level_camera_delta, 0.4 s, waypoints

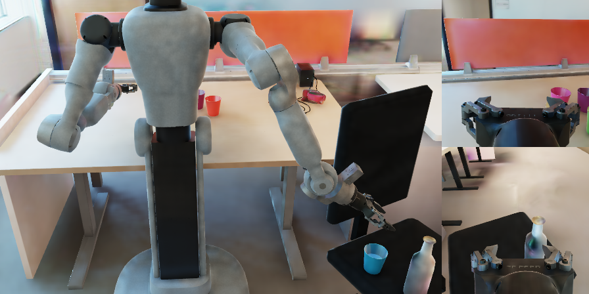R 522 871 1110, 81 59 7, 6 3 -100, 81. L -424 714 1868, 8 23 97, 100 2 -9, 102. Camera 919, 0 48 88, 100 0 0

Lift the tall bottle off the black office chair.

R542510461496514498499
